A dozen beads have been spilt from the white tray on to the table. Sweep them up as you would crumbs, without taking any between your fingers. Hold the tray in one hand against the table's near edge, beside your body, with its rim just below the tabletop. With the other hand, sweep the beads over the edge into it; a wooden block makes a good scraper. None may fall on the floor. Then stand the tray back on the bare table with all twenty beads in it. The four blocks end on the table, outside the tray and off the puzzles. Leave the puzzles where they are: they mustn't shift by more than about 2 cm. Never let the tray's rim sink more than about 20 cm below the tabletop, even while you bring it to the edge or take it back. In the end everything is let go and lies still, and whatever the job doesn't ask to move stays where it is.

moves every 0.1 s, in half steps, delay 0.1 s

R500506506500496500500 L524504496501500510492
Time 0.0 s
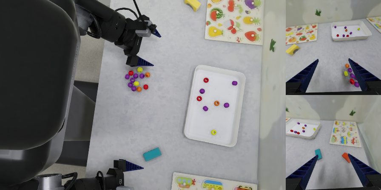C580 R501704216581558504503502400104e382640213 L513707325578559480475501403104e398642351

R501510512500490500500 L547508491501500520492
R503514518500486500491 L571498487501500520487
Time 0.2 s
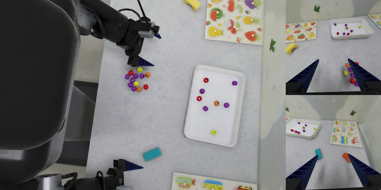C580 R501705217581558506506502400104e382640210 L517709324573566481475499403097e404648351

R503516520500484498491 L571500487502500522491e619582531
R504520524500482498488 L573500487502500524486e637570540
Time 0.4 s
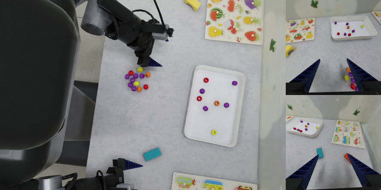C580 R501706219581558509510502401098e383640207 L522710323568571481475498403090e412654352

R502522524498482500493 L571504487504502524491
R504520524498482500490 L571504487504502524487
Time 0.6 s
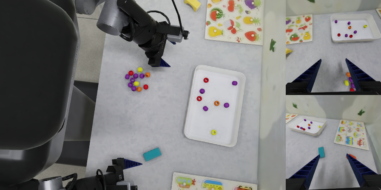C580 R502708221580558514517501401091e385640203 L529710322561577482475496403082e426661355

R504520526500482500493 L569506489504500524491
R504520526500482500490 L569506489502500524486e641512504
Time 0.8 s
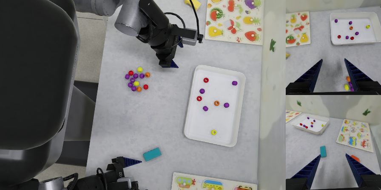C580 R502710224579558519523501403085e387641199 L535711320553583482475495403074e440666355

R504520524500482498493 L567506489502500524490e637496504
R504520524500482498490 L570506493504500524486
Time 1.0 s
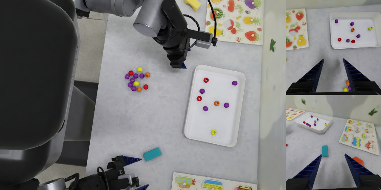C580 R502712226578558524529501404079e389642195 L542712319545587482476493403065e454667355

R502522524500482500493 L567508489502500526491
R504520524500480500490 L568508491502500526487
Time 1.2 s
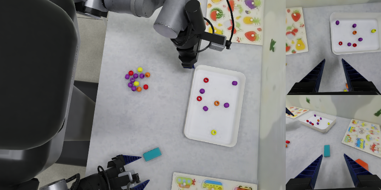C580 R502714229576558529535501406073e392642191 L548713318537591483476492403056e467665354

R504520524498480500493 L566508491504500526491
R503512514498488500500 L540504495503500516495e572466495
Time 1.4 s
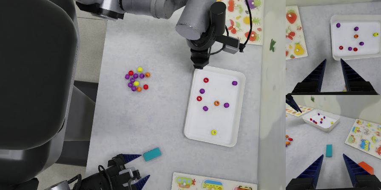C580 R503716231574558535542501409067e396642187 L555714316528595484477490403048e479663351

R503510514500492498494 L534504496501500514491e560464498
R503512514500490498494 L536510495503500516491
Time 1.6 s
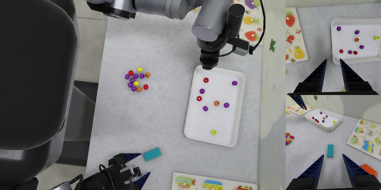C580 R503717233573558537545501411064e398643184 L559714316523596484478490403044e487659349

R501512514500490500500 L541504491503500514495
R501506508500494500500 L522502494501500510500
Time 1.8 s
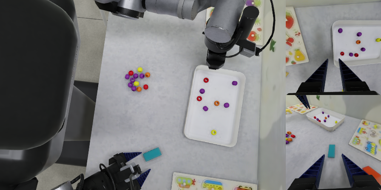C580 R503719234571558540548501412060e400643183 L563715316517597486478490403037e493655348

R500504506500494500495 L518502495501500508491
R502504506500494500495 L518504497501500508491e534470494
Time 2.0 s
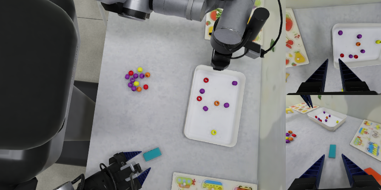C580 R503719235571558541550501413058e402643182 L565715315514598486479489403035e497652346

R502504506 L520502495499500508495e536468493
R500504506500496500500 L516502503502500506500
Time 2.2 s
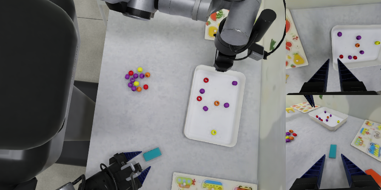C580 R503720235570558543552501414055e403643180 L567716314510598486479488403029e501649344

R500504504 L514502497500500504500
R502502502 L512502495500500504500
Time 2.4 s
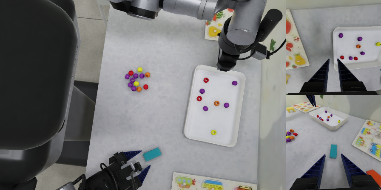C580 R503720236569558543553501415055e403643180 L568716314509599486479488403029e503647344

R502502504500498498500 L512502497500500506500
R502502504 L512502497
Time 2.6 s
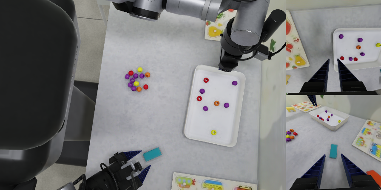C580 R503720236569558544553501415055e404644180 L569716314507599486480488403029e504646342

R500502504500496500500 L510502497500500504500
L504502496
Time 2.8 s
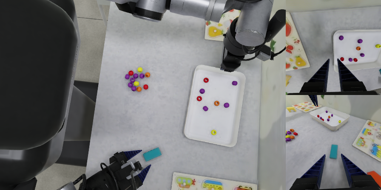C580 R503721237569558544554501416055e404644180 L570716314506599486480488403029e506644341

L502498496
hold
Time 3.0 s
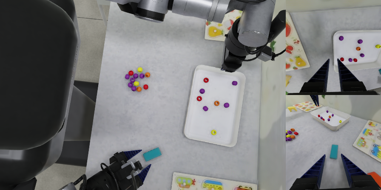C580 R503721237568558545555501416055e405644179 L571716314505599487480488403029e507643340

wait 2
R502512500 L500516496
R504522502 L502532494
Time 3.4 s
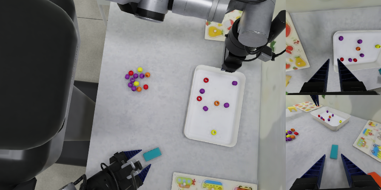C580 R503722237568558545555500416055e406644179 L571717313506599486480488403029e507643339

R504528502500500500495 L500540496
R504528502500500500495 L502538496
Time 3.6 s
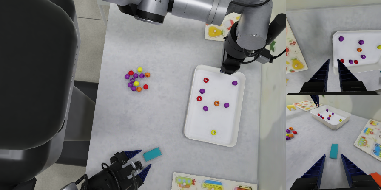C580 R504724237568558545555500416053e407645179 L571721313505599486480487403029e507643338

R504526502500500500495 L502536496500500500494
R504522504 L502532496500500500494
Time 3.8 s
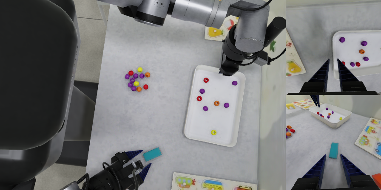C580 R504727237568558545555500416050e408646180 L571725312505599486480487403026e508642336

R502512502500500500460 L502518500500500500474
R500504500500500500460 L500506500500500500477
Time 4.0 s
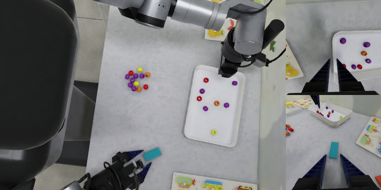C580 R504728237568558545555500416042e408647180 L571727312505599486480487403017e508642335

R502500502500500500466 L502500500500500500490
R502500502500500500471
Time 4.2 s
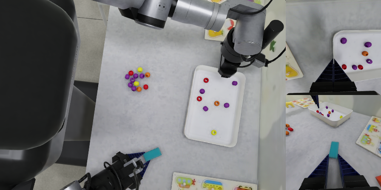C580 R505729237568558545555500416030e409647180 L571727312505599486480487403002e508642335

R500500500500500500471
R500500500500502500471
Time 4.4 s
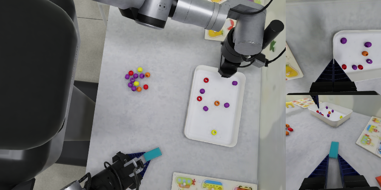C580 R505729237568558545555500416030e409647180 L571727312505599486480487403002e508642335

R500490500 L502488500
R498480500 L500476500
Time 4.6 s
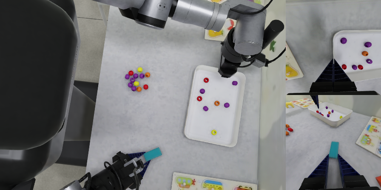C580 R505728237569558545554500416030e408647181 L571727312505599486480487403002e508642335

R500464500 L502456500
R500456500 L502446500
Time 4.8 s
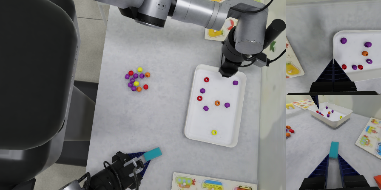C580 R505726237569558545554500416030e407646180 L571724312505599486480488403002e508642336

R500470500 L504464498
R500490500 L504488500
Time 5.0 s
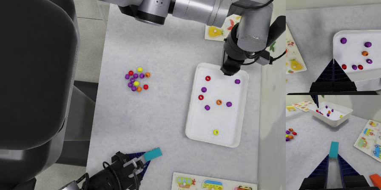C580 R505721237569557545554500416030e406645180 L571719312505599486479487403002e508642338

hold
hold
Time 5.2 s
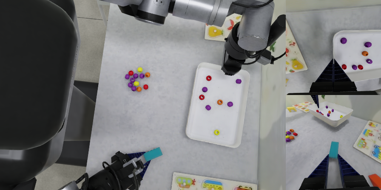C580 R505721237569557545554500416030e406645180 L571719312505599486480487403002e508642338

hold
hold
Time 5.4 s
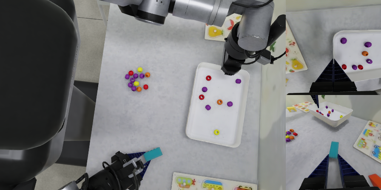C580 R505721237569557545554500416030e406645180 L571719312505599486480487403002e508642338

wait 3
L479494514
L456488527
L445488538
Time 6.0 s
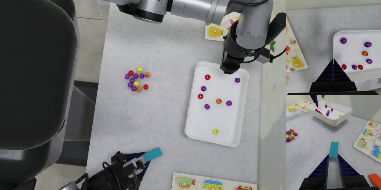C580 R505721237569558544554500416030e406645180 L569718314505599486480487403002e506644341

L444488536
L444490536
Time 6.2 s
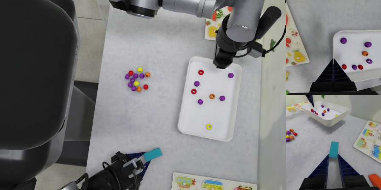C580 R505721237569558544554500416030e406645180 L563716318505599486480487403002e500649346

L442494534e452516564
L442496536500498498499e453508568
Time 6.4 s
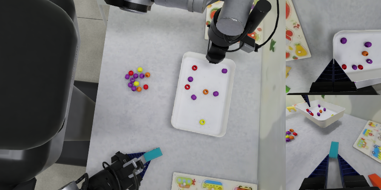C580 R505721237569558544554500416030e406645180 L557715321505599486480487403002e496651352

L443502538
L440504534502498500499
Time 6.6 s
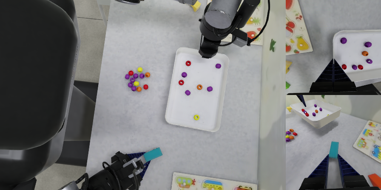C580 R505721237569558544554500416030e406645180 L551715325506599486481487403002e491652359

L440500536
L440500536e451488564
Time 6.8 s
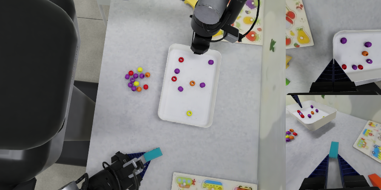C580 R505721237569558544554500416030e406645180 L545715329506599487482488402002e485653363

L438500537500498500499e449478570
L439502539
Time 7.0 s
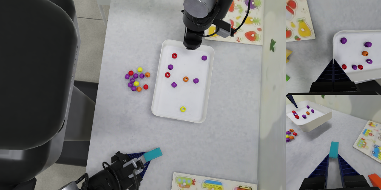C580 R505721237569558544554500416030e406645180 L539715333506599487483488402002e480652369

L438504533500498500499
L442502536
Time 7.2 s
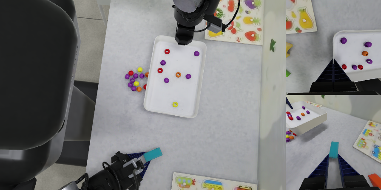C580 R505721237569558544554500416030e406645180 L532715338506599487483488402002e473651375

L442500534e444466554
L440500536500498500499e444458556
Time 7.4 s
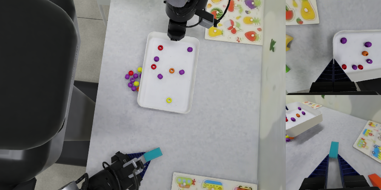C580 R505721237569558544554500416030e406645180 L527715340506599487484488402002e469650379

L438502537
L438502535498496500499
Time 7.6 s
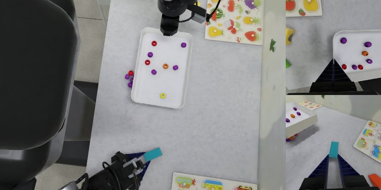C580 R505721237569558544554500416030e406645180 L521715344506599487485488402002e463645384

L440500536
L440500536
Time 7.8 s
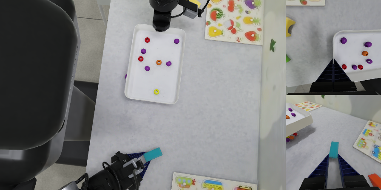C580 R505721237569558544554500416030e406645180 L515715348506599487486487402002e456643387

L440500536500498500499
L438500535
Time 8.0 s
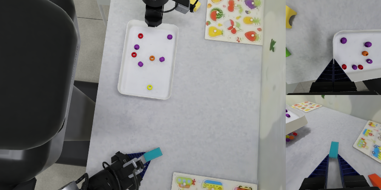C580 R505721237569558544554500416030e406645180 L509715352506599486487487402002e449641389

L436502535
L436502531500498500499
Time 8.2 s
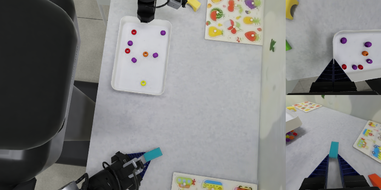C580 R505721237569558544554500416030e406645180 L503715356506599486487487402002e442638390

L436502527
L433502521e432460499
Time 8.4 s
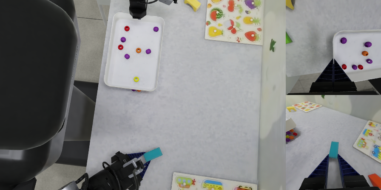C580 R505721237569558544554500416030e406645180 L497715359507599487488488402002e435634390

L431504519500498500499e433460495
L429504515
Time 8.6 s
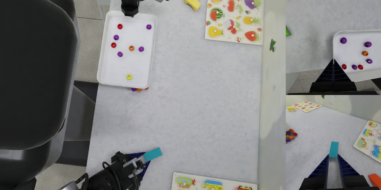C580 R505721237569558544554500416030e406645180 L490716361507599487488487402002e428630390

L429504513
L430504509
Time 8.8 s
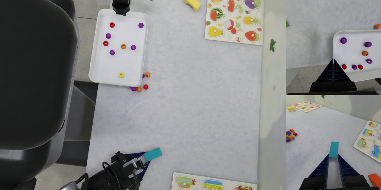C580 R505721237569558544554500416030e406645180 L483716363507599487488487401002e421627388

L428506507
R498496522500494500490 L428506505
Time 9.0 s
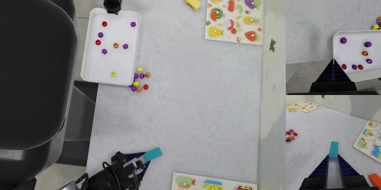C580 R505721237569558544554500416030e406645180 L476716364507599487488488401002e415623386

R497490544500488500490 L428506507
R499486562502482500490 L430506505
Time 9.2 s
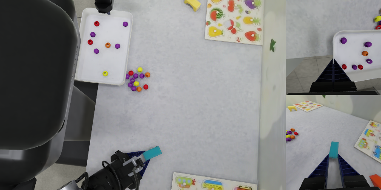C580 R504721240567558546556500417030e406645180 L469717364507599487488487402002e409619383

R499486566500482498490 L428506505
R497490568500482498490 L428506505
